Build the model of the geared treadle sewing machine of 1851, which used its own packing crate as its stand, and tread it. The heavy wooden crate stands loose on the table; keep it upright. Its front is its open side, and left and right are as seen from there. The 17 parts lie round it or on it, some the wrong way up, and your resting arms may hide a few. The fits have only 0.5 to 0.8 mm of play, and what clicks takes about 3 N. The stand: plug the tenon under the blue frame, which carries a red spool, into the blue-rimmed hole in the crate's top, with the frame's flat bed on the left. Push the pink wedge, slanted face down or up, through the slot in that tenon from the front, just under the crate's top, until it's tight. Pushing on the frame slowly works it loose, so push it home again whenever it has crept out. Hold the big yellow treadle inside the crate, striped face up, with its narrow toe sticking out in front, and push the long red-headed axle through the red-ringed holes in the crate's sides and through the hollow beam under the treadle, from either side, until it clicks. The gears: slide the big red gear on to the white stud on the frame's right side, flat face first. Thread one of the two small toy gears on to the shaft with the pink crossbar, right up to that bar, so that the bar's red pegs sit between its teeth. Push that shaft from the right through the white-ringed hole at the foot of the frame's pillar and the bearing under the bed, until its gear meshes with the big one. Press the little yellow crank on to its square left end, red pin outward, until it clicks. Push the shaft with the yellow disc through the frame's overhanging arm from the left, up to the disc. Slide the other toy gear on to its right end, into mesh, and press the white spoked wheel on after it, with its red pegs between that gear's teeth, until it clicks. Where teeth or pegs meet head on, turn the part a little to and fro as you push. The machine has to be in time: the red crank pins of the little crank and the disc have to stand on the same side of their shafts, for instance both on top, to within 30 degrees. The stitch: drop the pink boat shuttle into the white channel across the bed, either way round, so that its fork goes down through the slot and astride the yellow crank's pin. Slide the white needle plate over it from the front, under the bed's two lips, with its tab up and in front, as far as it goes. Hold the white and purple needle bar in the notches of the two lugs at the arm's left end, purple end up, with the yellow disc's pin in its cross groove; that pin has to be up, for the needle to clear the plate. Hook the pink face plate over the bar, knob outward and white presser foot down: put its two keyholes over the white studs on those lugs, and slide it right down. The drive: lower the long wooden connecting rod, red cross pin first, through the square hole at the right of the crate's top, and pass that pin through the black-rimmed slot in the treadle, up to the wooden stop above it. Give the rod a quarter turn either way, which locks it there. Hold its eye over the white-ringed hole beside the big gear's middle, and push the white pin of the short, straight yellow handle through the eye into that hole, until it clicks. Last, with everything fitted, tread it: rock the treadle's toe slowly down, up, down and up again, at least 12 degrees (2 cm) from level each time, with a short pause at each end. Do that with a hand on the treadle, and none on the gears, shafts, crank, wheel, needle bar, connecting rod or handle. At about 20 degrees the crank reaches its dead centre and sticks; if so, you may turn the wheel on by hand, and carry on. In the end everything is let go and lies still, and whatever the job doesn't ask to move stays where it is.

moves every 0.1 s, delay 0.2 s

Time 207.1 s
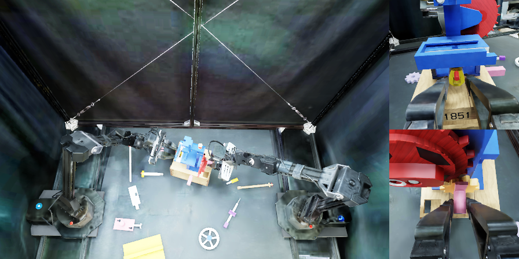C563 R523777352431569521526496597015 L495776360595501470470503405019

L503499498
L503499498
L503499498
L502499498
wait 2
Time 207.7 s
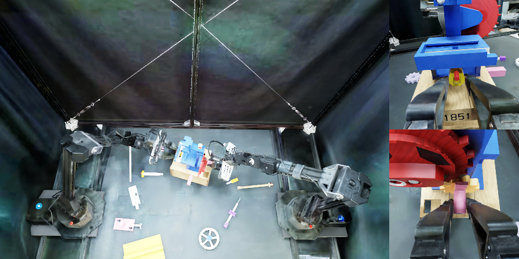C563 R523777352431569521526496597015 L495776360595501470470503405019

hold
L503498501
L505497502501500499490
L506495503502500498490
L506496503
L505497502
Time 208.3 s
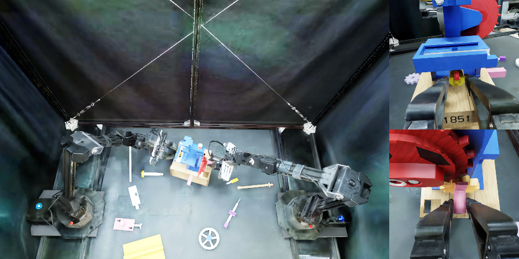C563 R523777352431569521526496597015 L496776359595500470470504405019

L506498502
L507498501
L500500500500500500490
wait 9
L501500500
L502501500
L503501499
L505502498499500500490
L507502497
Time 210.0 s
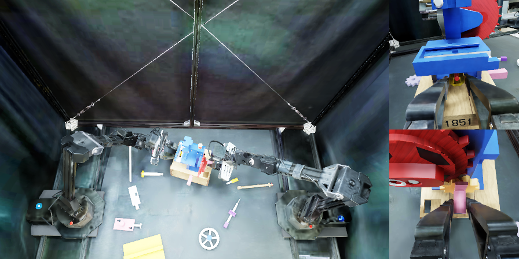C563 R523777352431569521526496597015 L496776359595500470470505405019

L510502496
L500500500500500500490
L500500500
hold
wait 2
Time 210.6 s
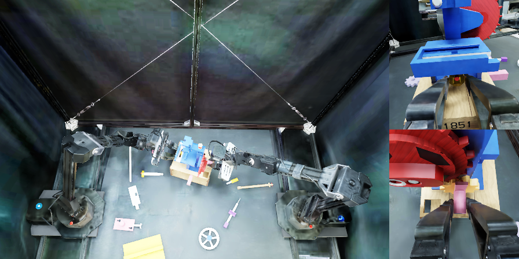C563 R523777352431569521526496597015 L497776359595500470470505405019

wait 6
L503501500499500501490
L506502499498500501490
L506502499
L506502499
L507503499
L508503499
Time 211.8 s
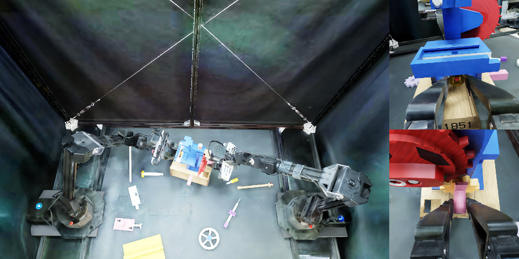C563 R523777352431569521526496597015 L497776359595501470470505405019

L507503499
L500500500500500500490
L500500500
hold
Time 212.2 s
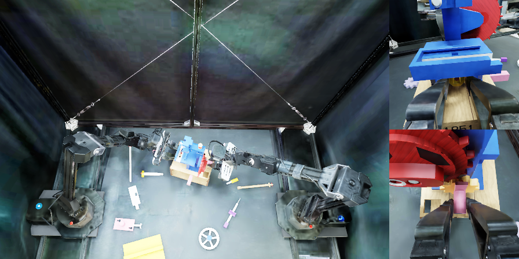C563 R523777352431569521526496597015 L498776359595500469469505405019

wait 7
L501501500
L502503500499500501490
L504503499
L505503499
L505503499
L506503499
L505503499
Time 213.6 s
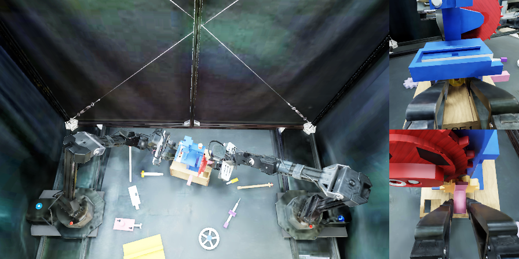C563 R523777352431569521526496597015 L499776359595501469469505405019

L504503499
L503502500
L503503500
L503502500
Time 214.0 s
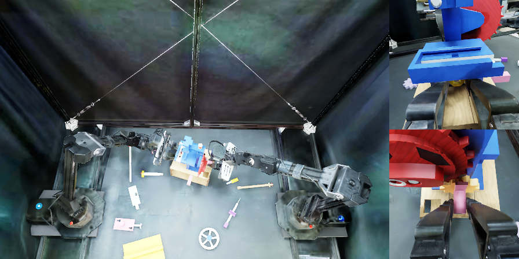C563 R523777352431569521526496597015 L500776358595501469469505405019

L503503499
L500500500
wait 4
L501501499
L501500498
L502500498
L502500499
L502500498
L503500498
L503500497
L503500497
L500500500
hold
hold
hold
L497502501499499501514
L494505503499498501510
L487502504500499500506
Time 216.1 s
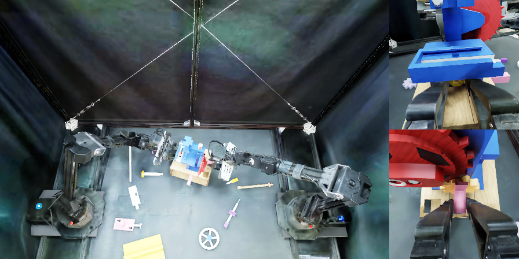C563 R523777352431569521526496597015 L500776358595501469469504405020

L480501504
L478499505502501500500
L480497503
L483499501
